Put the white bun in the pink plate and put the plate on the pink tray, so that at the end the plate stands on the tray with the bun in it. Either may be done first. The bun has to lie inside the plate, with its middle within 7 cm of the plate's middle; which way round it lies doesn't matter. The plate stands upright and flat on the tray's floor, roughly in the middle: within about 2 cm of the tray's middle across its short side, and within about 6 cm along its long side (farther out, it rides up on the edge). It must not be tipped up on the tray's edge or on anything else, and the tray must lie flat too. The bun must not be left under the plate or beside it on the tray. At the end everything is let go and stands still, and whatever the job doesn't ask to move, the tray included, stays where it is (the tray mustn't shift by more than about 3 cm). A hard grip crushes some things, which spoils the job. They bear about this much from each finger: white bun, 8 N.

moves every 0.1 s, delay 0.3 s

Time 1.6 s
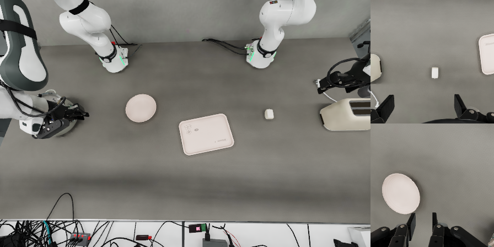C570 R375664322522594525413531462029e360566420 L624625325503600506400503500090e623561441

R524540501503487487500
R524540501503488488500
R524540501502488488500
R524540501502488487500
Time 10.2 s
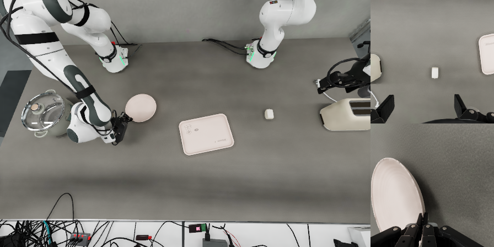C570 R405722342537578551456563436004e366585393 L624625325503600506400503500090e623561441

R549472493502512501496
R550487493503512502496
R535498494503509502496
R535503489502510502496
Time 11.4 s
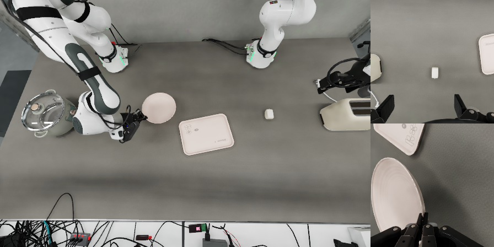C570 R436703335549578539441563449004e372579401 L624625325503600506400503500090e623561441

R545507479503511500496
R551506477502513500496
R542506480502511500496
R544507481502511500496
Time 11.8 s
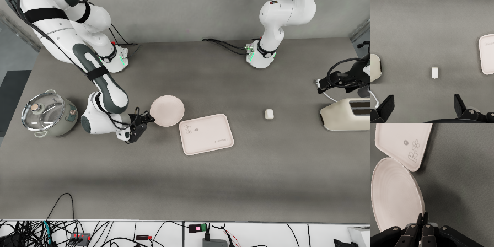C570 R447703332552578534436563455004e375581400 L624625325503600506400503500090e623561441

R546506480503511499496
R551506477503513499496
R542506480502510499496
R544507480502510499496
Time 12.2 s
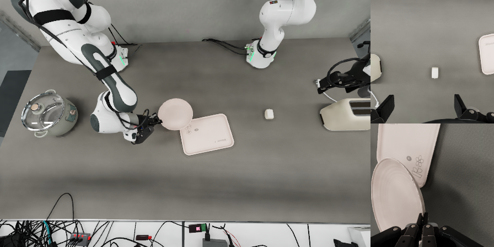C570 R458704329555578529432562461004e379583398 L624625325503600506400503500090e623561441

R547507479502511499496
R553507477502513499496
R544507480502510499496
R546510481503510498496
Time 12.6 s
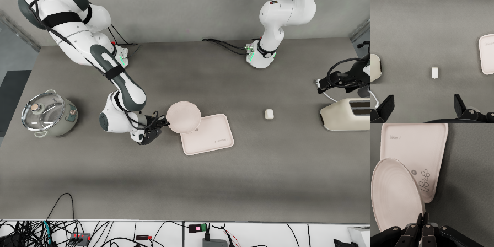C570 R469704326557578524429562467004e383585397 L624625325503600506400503500090e623561441

R546513480503510498496
R547514478503511498496
R543514480502510498496
R539515482502508498496
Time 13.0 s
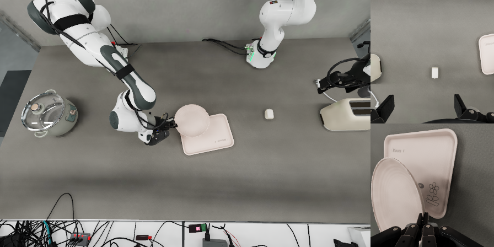C570 R480704322559579519426562474004e387589396 L624625325503600506400503500090e623561441

R534516483502507498496
R529515484502507498496
R525514485502506498496
R523513486502506498496
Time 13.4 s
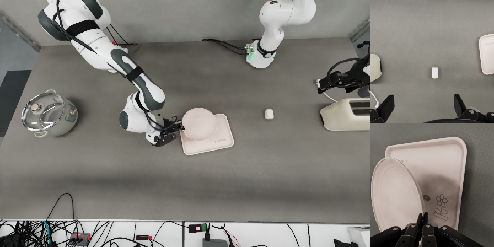C570 R489707320560579515424562479004e392594394 L624625325503600506400503500090e623561441

R521511488502505498496
R520511488502505498496
R520510489502505498496
R520511489502505498496
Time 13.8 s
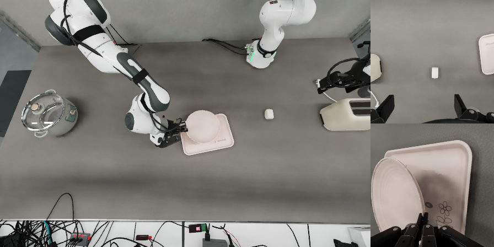C570 R493710318561578513424562481004e395597393 L624625325503600506400503500090e623561441

R518509490502505498496
R516508491502504499496
R513507491502504499496
R512506491502504499496
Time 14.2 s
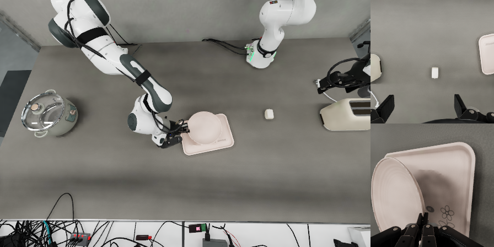C570 R496711317561578512424562482004e396599392 L624625325503600506400503500090e623561441

R510506491502503499496
R510506492502503499496
R509506493
R507505495
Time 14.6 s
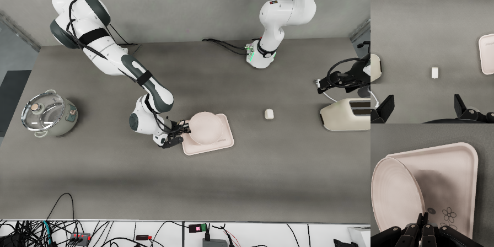C570 R497711317561578512423562484004e397600392 L624625325503600506400503500090e623561441

R505502497
R502500499
R500498500
R498497501
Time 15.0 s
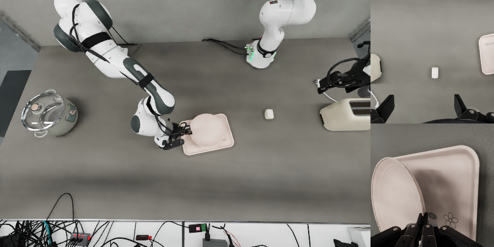C570 R499713315562578511424563487004e398603390 L624625325503600506400503500090e623561441

R497498502
R497498502
R497499502
R496499502
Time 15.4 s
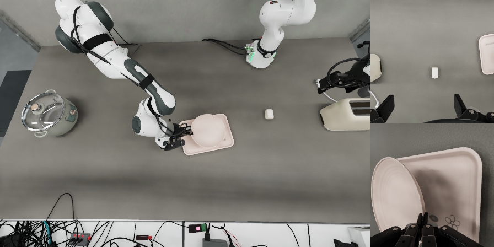C570 R500713314563577511424564487004e398604390 L624625325503600506400503500090e623561441

R496499502
R496499502
R497499502
R497499502
R497499503
R497499503
R498499503
R499499502
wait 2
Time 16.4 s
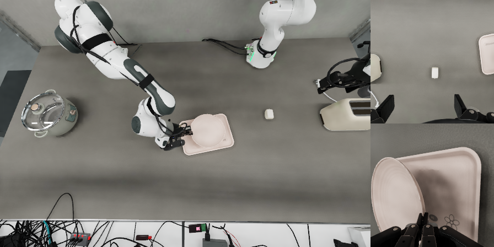C570 R500713314562577511424563486004e398604390 L624625325503600506400503500090e623561441

hold
hold
hold
R499509498
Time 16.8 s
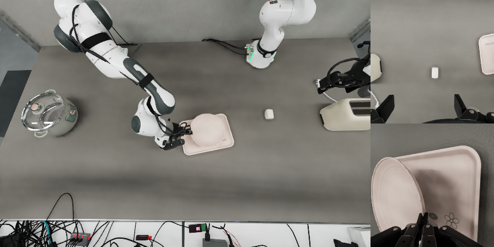C570 R500713315562578511424563486004e398603390 L624625325503600506400503500090e623561441

R498516497
R498518496
R499521495
R501522493498500498496
R503522493
R504519493498499498495
R505517494498498498495
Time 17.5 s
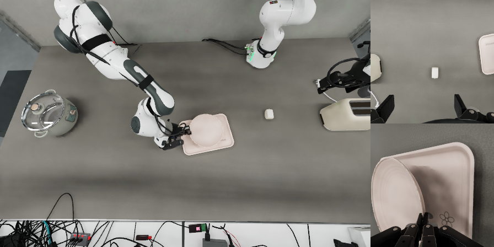C570 R498716315561578512423563488004e397604390 L624625325503600506400503500090e623561441

R506516493498498497495
R506514492497498497495
R507513491497499497495
R507513491498499497496
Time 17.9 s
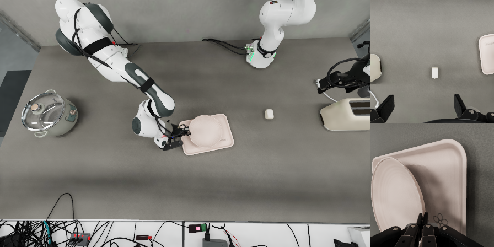C570 R497720316561578512423562488004e398606389 L624625325503600506400503500090e623561441

R508510491498499497495
R508509491498499497495
R508507491498499497495
R508506491498499497495
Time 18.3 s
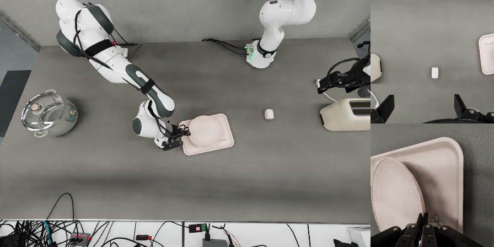C570 R497722316561578512422562488004e398607388 L624625325503600506400503500090e623561441

R508506491498499497495
R508506491498499497495
R507506492498499497495
R506505494
R504503496
